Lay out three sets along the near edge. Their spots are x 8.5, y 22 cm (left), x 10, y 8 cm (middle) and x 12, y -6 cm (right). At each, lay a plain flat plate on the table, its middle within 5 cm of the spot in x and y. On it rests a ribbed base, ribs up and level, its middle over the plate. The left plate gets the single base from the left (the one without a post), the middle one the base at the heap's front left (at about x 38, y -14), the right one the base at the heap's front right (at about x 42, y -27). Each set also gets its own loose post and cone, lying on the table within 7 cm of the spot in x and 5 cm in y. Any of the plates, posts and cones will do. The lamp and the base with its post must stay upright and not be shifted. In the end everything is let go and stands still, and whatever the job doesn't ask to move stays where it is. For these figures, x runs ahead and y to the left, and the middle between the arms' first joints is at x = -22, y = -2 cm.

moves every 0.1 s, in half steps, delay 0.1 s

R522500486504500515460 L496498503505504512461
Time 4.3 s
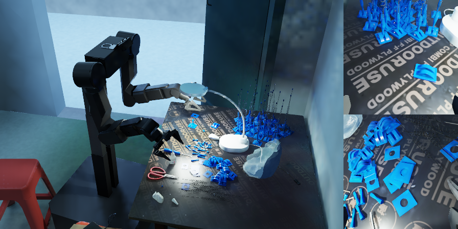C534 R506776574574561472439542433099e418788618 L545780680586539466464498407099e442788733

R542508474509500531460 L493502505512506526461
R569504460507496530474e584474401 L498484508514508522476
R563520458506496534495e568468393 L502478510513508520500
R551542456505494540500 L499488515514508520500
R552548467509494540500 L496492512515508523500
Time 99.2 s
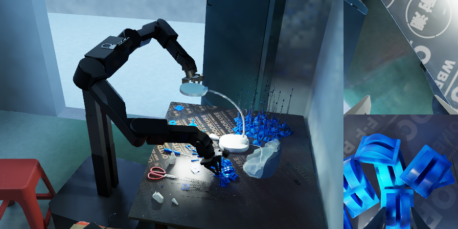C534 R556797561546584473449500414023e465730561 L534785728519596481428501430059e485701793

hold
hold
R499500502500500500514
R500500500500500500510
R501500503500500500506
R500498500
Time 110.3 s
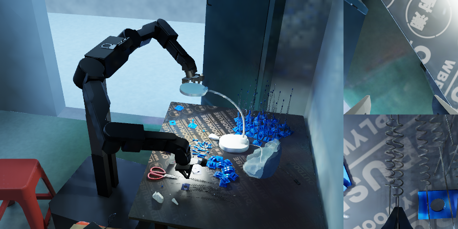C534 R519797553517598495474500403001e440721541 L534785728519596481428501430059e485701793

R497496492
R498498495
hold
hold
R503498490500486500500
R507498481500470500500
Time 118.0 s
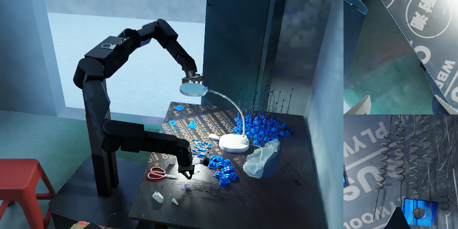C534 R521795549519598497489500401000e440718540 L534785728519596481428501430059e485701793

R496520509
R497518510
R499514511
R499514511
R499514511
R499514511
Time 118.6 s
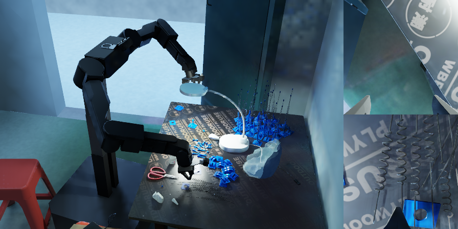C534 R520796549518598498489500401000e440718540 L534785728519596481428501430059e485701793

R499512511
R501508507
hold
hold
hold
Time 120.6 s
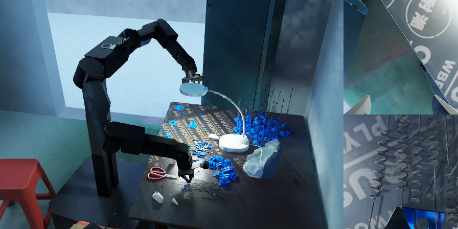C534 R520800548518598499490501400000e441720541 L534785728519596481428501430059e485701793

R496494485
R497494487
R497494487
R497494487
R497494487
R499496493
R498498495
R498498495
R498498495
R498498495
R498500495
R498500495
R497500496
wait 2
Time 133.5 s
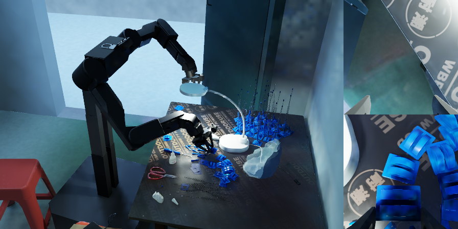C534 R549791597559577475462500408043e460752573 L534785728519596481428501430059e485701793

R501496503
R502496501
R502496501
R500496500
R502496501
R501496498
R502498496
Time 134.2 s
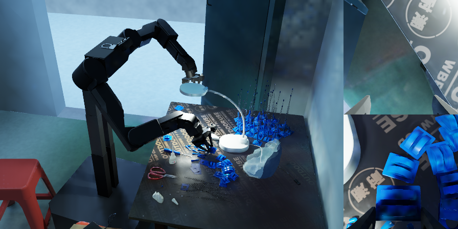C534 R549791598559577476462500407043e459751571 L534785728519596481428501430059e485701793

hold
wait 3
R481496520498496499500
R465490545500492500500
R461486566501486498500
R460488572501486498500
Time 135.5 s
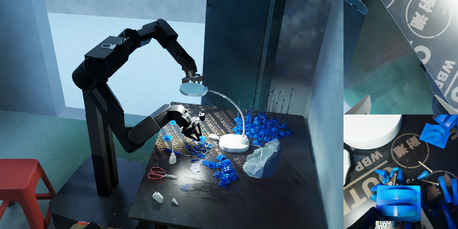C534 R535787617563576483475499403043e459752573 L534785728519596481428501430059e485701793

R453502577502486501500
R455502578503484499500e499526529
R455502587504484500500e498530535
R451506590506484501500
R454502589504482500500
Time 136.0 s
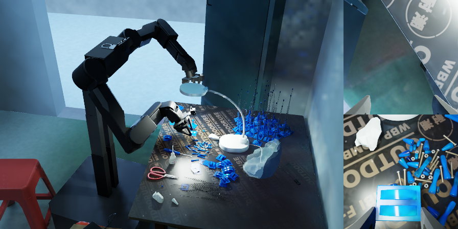C534 R524788630564576488484498401043e459755576 L534785728519596481428501430059e485701793

R455500583504484500500
R455502587504484500500
R452504588504484500500
R453504586504484500500e500532549
R452504583504486500500e495536551
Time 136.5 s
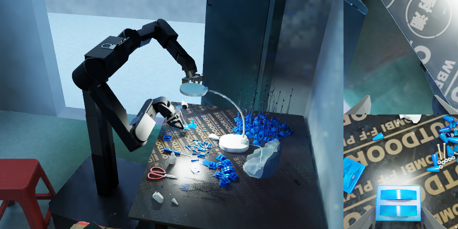C534 R515788645565575494494497400043e462758584 L534785728519596481428501430059e485701793

R448510584505488503500
R453504582504484500500
R457504579504484500500e486536551
R458508571504488500500e472546548
R460514563507492504500
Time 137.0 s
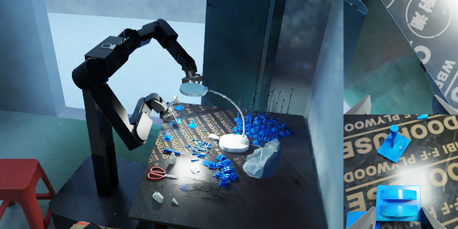C534 R503791661565576501505497400043e460764592 L534785728519596481428501430059e485701793

R475504550504494500500
R485500539503494499500
R492508530e466532523
R498516517e458536517
R496524509505506503500
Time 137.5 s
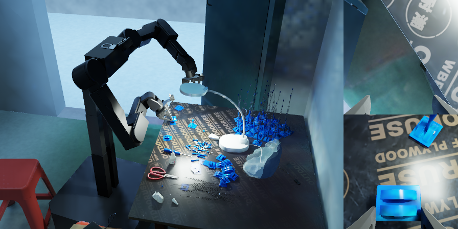C534 R499793667565576506510499401043e456769597 L534785728519596481428501430059e485701793

R503518504
R506508501
R506508501
R505512503
R504510502e482514509
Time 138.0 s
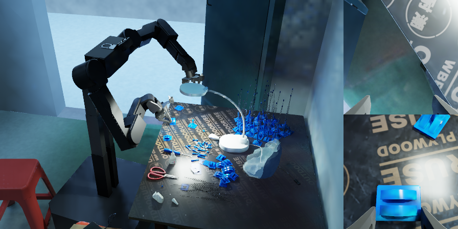C534 R500796668566575506510499400043e452773599 L534785728519596481428501430059e485701793

R500510504503504504490e482514509
R501508503504504502490
R505504503502504501504
R502504501
R503502504
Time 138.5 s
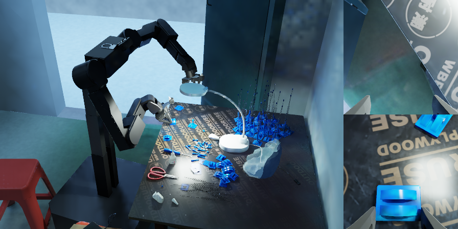C534 R500797668565576506510500400043e450774599 L534785728519596481428501430059e485701793

R503502504
R503502504502502501490
hold
R501502503500502500504
hold
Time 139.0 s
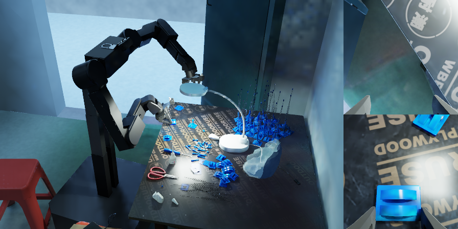C534 R500798668564576505508500400043e450774599 L534785728519596481428501430059e485701793

R501498503500500500490
hold
R501496503501500498504
R501496503
R501498503500500500514
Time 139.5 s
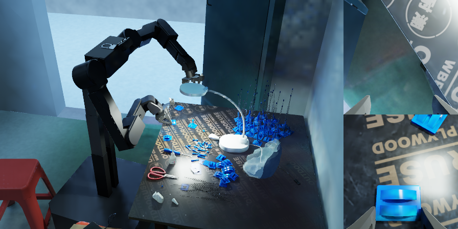C534 R500798667564577505508499400043e450774599 L534785728519596481428501430059e485701793

R501498503502500501513
R501496503501500498509
R499496502
R498492504
R498490504
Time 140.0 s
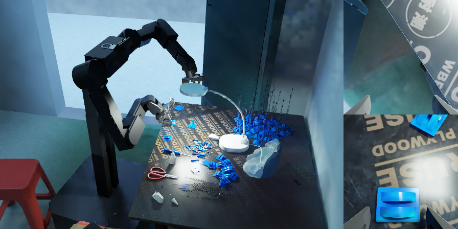C534 R500797667564576504507499400054e450774599 L534785728519596481428501430059e485701793

R500474504
R501462503
R521460484503500499500
R544468461503504499500e515480469
R554476440500510500500e509480460
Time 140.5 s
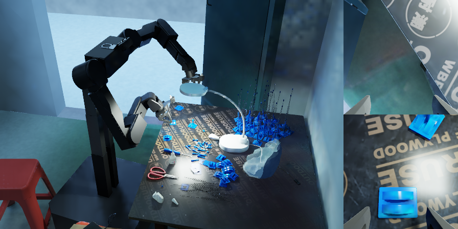C534 R502792666563578505507501400054e452772598 L534785728519596481428501430059e485701793

R536486449498508499500
R536492440496508498500
R541496435498510504500
R554490422497514501500
R543492441496510498500
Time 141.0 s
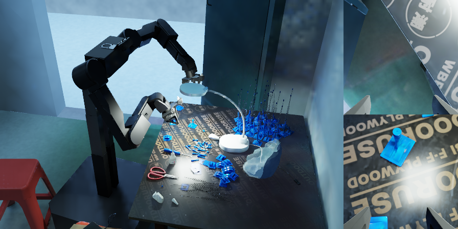C534 R512789656562578502500503400054e454768592 L534785728519596481428501430059e485701793

R539500439495510502500e517468461
R542504434496510505500e519464458
R560492414492512498500
R539500434495510502500
R535502437496512503500
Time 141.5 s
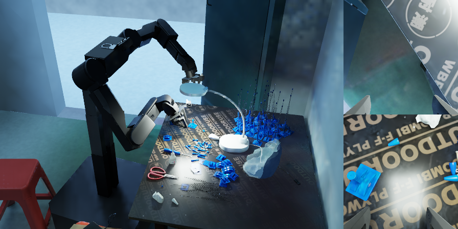C534 R522788644561579497493502400054e458763585 L534785728519596481428501430059e485701793

R543500434496510503500
R557496416496514500500e510466461
R542498429496512500500e511468465
R539498430493512501500
R542502432496512503500
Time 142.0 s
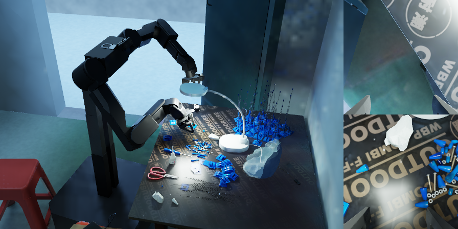C534 R531788635559581494488502401054e459758581 L534785728519596481428501430059e485701793

R552500416496514503500
R539496430496512503500
R537498429496512503500
R543502430496512503500
R554500413496516503500
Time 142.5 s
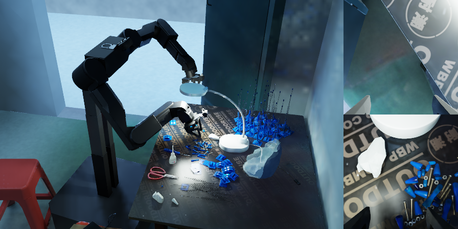C534 R541788623557582490481501402054e461756579 L534785728519596481428501430059e485701793

R538498432497512501500
R535498433497512501500
R540504433498510504500
R551498418498516504500
R540494437497512501500
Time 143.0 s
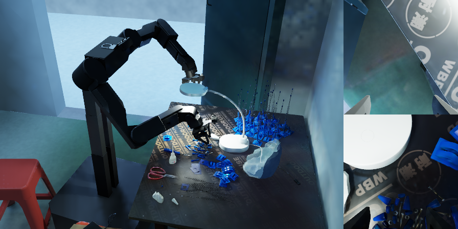C534 R551789610554583486473501404054e462752577 L534785728519596481428501430059e485701793

R531500446497510501500
R527506460501508503500
R529502459501508503500
R527494469500506500500
R523494476
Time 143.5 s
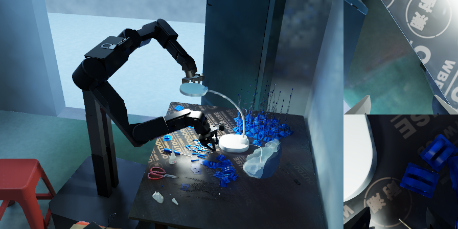C534 R557791600552583482468499405054e465749577 L534785728519596481428501430059e485701793

R518498482500504500500
R515496483
R516494486502504501500
R515494483
R512492488
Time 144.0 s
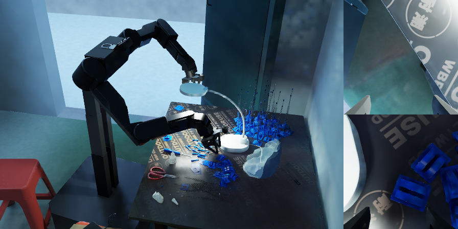C534 R560792597551584481466499406054e466748577 L534785728519596481428501430059e485701793

R508496493
R506500496
R505498498
R505496498
R504496497
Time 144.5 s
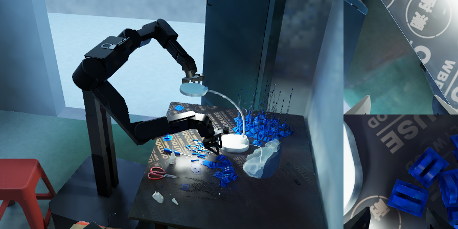C534 R560792596551584481466499406054e467748578 L534785728519596481428501430059e485701793

R504496497
R503494499
R504496497
R504494497
R504494497
R503494499
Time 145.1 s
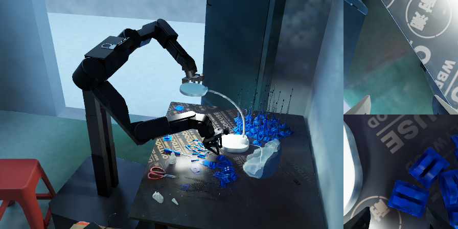C534 R561792596551584481465500406054e467748578 L534785728519596481428501430059e485701793

hold
hold
hold
R505500503500500500460
R512502508500500500460
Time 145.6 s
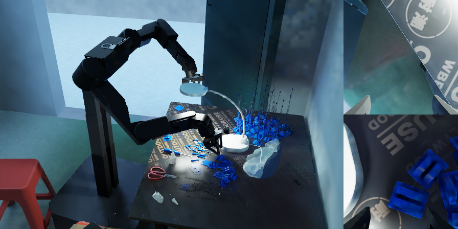C534 R561792596551584481465500406040e467747578 L534785728519596481428501430059e485701793

R516502512500500500460
R515504514500500500480
R514506513
R513510511
R509518509
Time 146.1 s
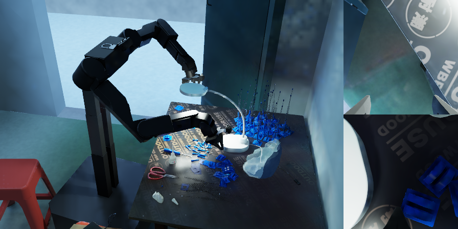C534 R565793599551584481465500406000e470747581 L534785728519596481428501430059e485701793

R505524504
R500522500
R496522500
R496522503
R496524505
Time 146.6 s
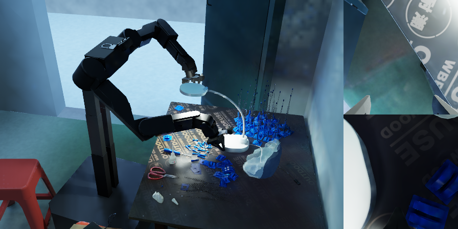C534 R567795599552583480465500406000e471747584 L534785728519596481428501430059e485701793

R496518503
R494522504
R494526504
R491524505
R489520504
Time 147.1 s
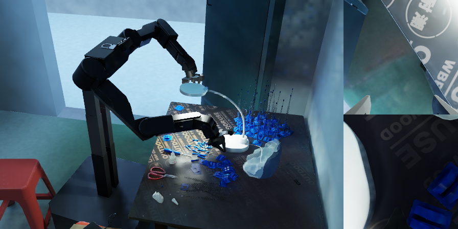C534 R567797599553583480465500406000e471747584 L534785728519596481428501430059e485701793

R492514503
R492514503
R492514503
R492514503
R495510502
R497506501
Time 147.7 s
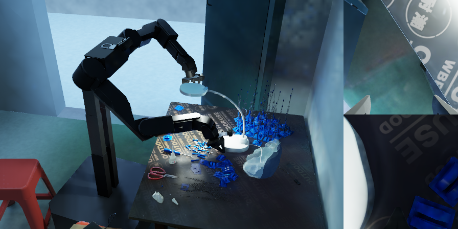C534 R566798599552583480465500406000e471748585 L534785728519596481428501430059e485701793

hold
hold
R495504497
R492504494
R490502484
R492498476
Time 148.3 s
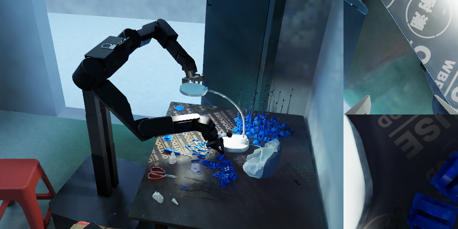C534 R566800600551584481465500406000e470749585 L534785728519596481428501430059e485701793

R493496479
R491496469
R491496469
R490496471
R490496471
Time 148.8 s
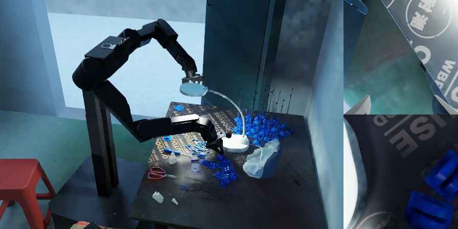C534 R564799597552584481466500406000e469749583 L534785728519596481428501430059e485701793

R488498470
R490498471
R492498476
R495498482
R495498484
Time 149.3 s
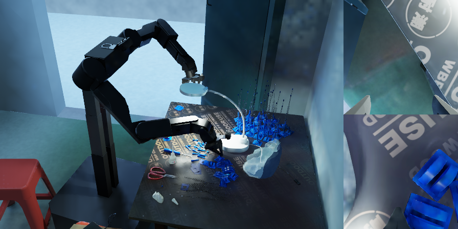C534 R564799595552583481466500406000e468749581 L534785728519596481428501430059e485701793

R495498484
R496498485
R497498487
R499500493
R498500495
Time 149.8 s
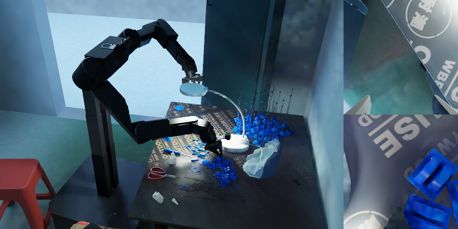C534 R563799594552583481465500406000e467749580 L534785728519596481428501430059e485701793

hold
hold
hold
hold
R502492505
R503486508
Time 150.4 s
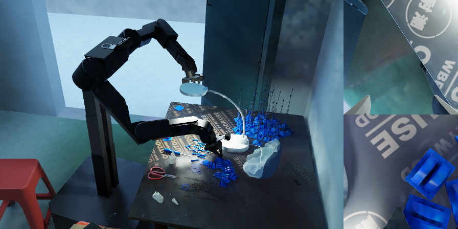C534 R563799593551584481465500406000e467749579 L534785728519596481428501430059e485701793

R505468509
R507454508
R515450478498488495500
R524446447495480493500
R518454431495488493500
